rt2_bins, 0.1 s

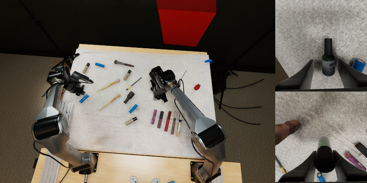R 377 -49 70, 0 1 -100, -83 -56 -1, 29. L 383 427 17, 11 -2 -99, -37 -93 -2, 44. Camera 80 47 904, 35 2 -94, 8 -100 1

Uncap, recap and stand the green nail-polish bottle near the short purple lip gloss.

0 128 128 128 128 128 128 207 128 128 128 128 128 128 143
